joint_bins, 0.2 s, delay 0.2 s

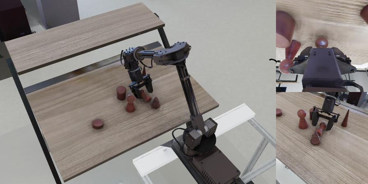R joints 6 31 2 1 90 -4, 290 22 30, -56 -8 -82, 15 -99 -1, 45. Camera -343 456 865, 57 -37 -74, -53 -85 2

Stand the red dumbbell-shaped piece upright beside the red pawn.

128 128 128 128 128 127 124
